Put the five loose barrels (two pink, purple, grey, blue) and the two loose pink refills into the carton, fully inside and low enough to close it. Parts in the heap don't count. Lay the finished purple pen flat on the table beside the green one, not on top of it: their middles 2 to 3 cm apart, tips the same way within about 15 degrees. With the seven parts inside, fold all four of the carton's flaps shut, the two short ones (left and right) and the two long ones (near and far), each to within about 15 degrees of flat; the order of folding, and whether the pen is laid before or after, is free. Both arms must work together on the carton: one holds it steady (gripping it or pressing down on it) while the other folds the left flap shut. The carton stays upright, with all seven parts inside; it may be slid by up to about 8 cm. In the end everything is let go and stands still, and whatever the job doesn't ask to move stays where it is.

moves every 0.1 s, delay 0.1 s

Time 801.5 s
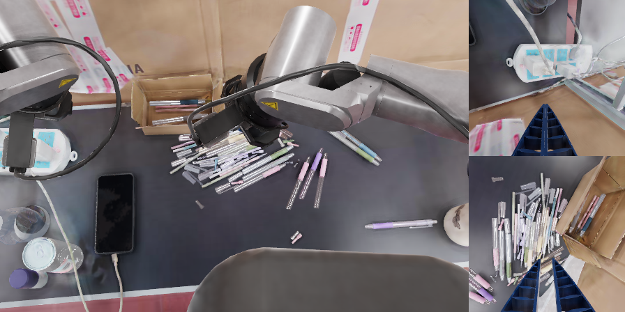C573 R508675316478597511441478578016e580595278 L414662317456590506410456494000e408572265

R566509470498471489500
R568514470498471488500
R562524471498472489500
R556532474499473489500
R541531480499482492500
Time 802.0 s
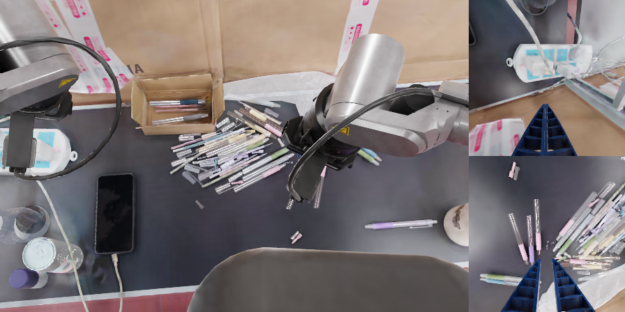C573 R539682303495600502406494535016e597594271 L414662317456590506410456494000e408572265

R528526485498491496500
R514514492499497498500
R507506496
R503501499
R503501499
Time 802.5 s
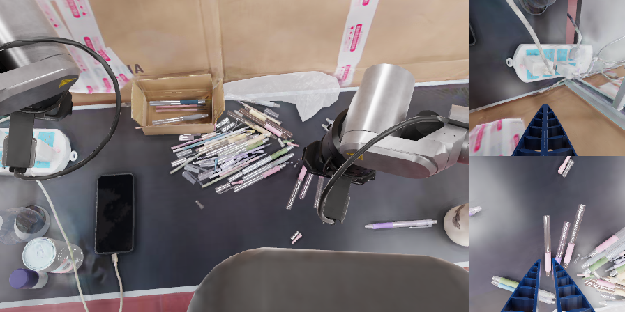C573 R548690298500600500403500523016e602596268 L414662317456590506410456494000e408572265

R502501499
R502501499
R502501499
R502500499
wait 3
R498510496
R495519491
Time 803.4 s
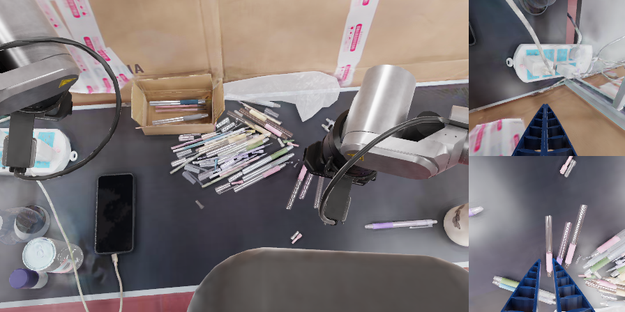C573 R549691298501600501403501523016e602596268 L414662317456590506410456494000e408572265

R494521491
R495517495
R498512500
R498509499
R498506499
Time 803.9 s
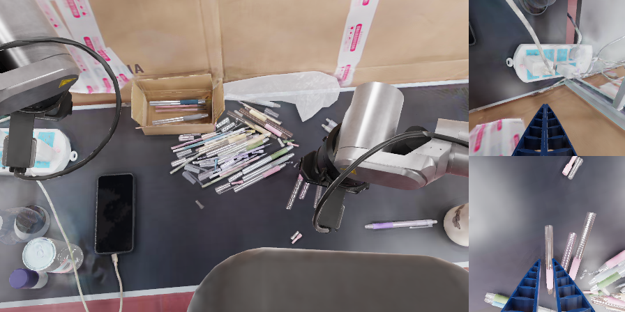C573 R548698296501600501403501523016e601600268 L414662317456590506410456494000e408572265

R498503499
R497500501500500501485
R497500500500500501485
R497500500500500501492
R498500500500500500492
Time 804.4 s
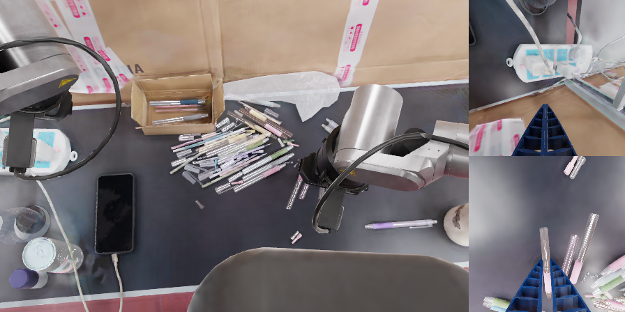C573 R548699296501600500403501523009e601600268 L414662317456590506410456494000e408572265

R498500500500500500492
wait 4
R494488503500503501492
R490475505501506502492
R479458513503513505492
R474449517503521507492
R462453525504523509492
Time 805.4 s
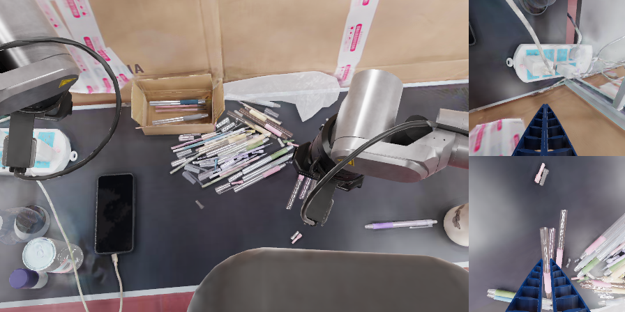C573 R541688298496600501408496538009e599597269 L414662317456590506410456494000e408572265

R455461528505524509492
R447474528504524509492
R443482530503523508492
R441488531503523508492
R441489531504524509492
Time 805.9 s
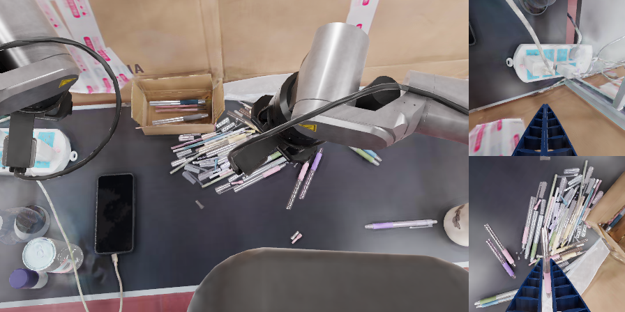C573 R517674311483598511436481574009e586594276 L414662317456590506410456494000e408572265

R441490530504524509492
R442490529504523508492
R441491529504523508492
R441491530503523509492
R449510528503521508492
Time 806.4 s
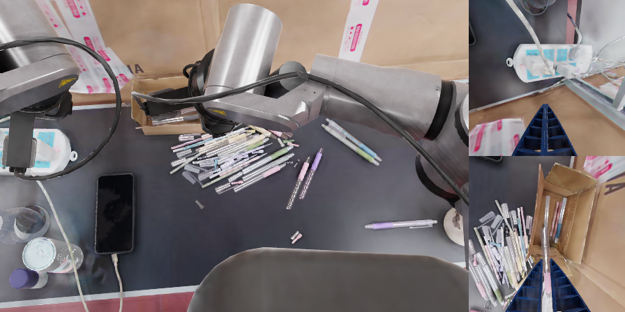C573 R487670326477594526478469592009e562597280 L414662317456590506410456494000e408572265

R457528526503519507492
R477544514501510503492
R493548506
R502539503
R502528501
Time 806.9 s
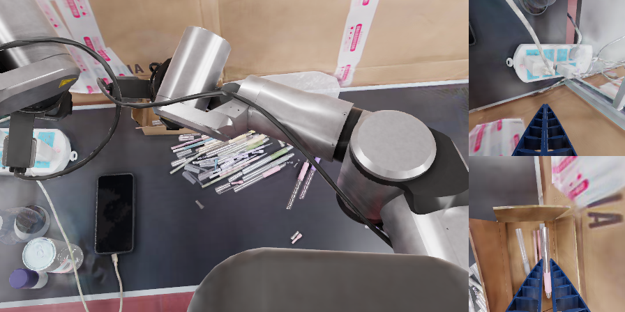C573 R472686336475591534500465594009e542606276 L414662317456590506410456494000e408572265

R502514501
R502506500
R501500501500500499514
R501500500500500499507
hold
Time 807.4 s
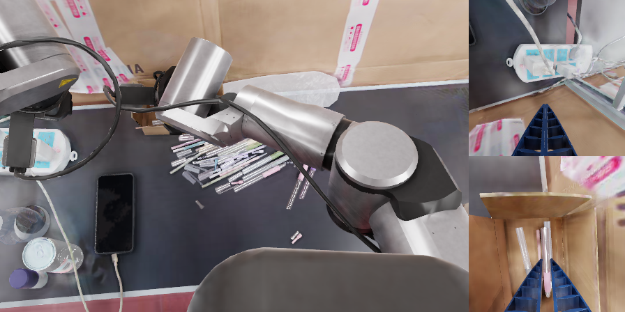C573 R473691336476591534500465594014e540609274 L414662317456590506410456494000e408572265

hold
hold
hold
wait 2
R501485499
R502471497
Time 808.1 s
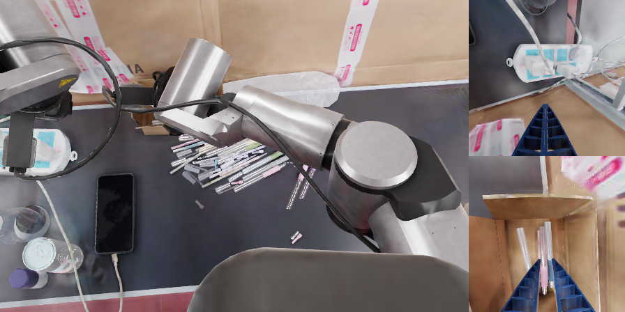C573 R473690335477591534500465594016e541608275 L414662317456590506410456494000e408572265

R516458493500495499500
R531453487499490497500
R550470484497482494500
R558489482496476492500
R567504480495475490500
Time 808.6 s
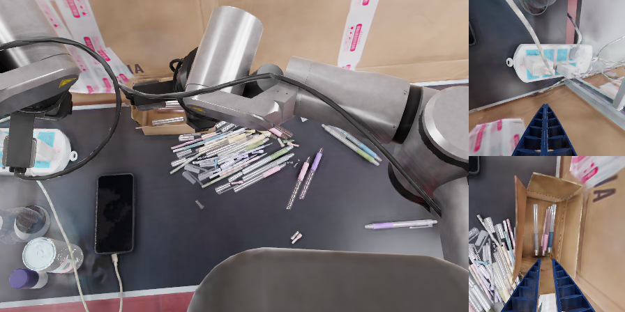C573 R487674329477594526478469592016e560599280 L414662317456590506410456494000e408572265

R567506479495475490500
R567507479495475490500
R567507480496475490500
R566511479495476490500
R565515479495476490500
